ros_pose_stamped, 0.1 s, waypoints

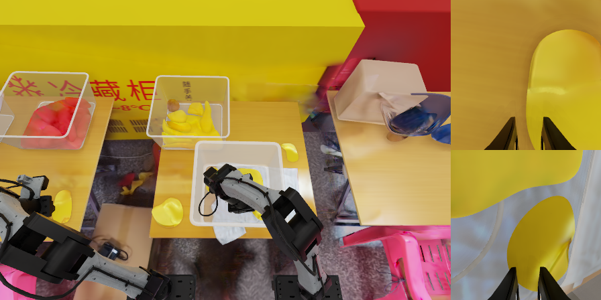R 254 -63 -15, -3 -50 -87, 2 -87 50, 17. L 231 620 29, 24 9 -97, 19 -98 -5, 20. Camera 27 50 850, 47 -2 -88, 0 -100 2
right_pose: {position: {x: 0.2542, y: -0.0626, z: -0.0154}, orientation: {x: 0.966, y: 0.007, z: -0.017, w: 0.258}}
right_gripper: {position: 0.0170}
left_pose: {position: {x: 0.2309, y: 0.6199, z: 0.0289}, orientation: {x: -0.987, y: -0.091, z: -0.125, w: 0.035}}
left_gripper: {position: 0.0199}

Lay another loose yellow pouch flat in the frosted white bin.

right_pose: {position: {x: 0.2587, y: -0.0473, z: 0.0144}, orientation: {x: 0.971, y: -0.001, z: -0.002, w: 0.238}}
right_gripper: {position: 0.0182}
left_pose: {position: {x: 0.2283, y: 0.6270, z: 0.0597}, orientation: {x: -0.985, y: -0.074, z: -0.143, w: 0.060}}
left_gripper: {position: 0.0346}
